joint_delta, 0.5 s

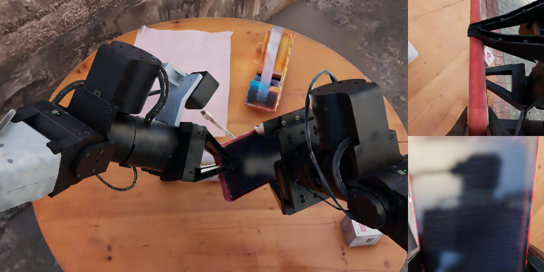R joints 23 81 55 -19 -3 91, 359 -145 160, 62 33 -71, -66 -26 -70, 76. L joints -38 108 80 -13 38 -26, 335 -76 180, 11 -85 -52, -53 -49 69, 12. Camera 8 0 707, 57 -8 -82, -5 -100 7

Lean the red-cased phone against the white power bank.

R496475504469497497522 L499499502490495501488
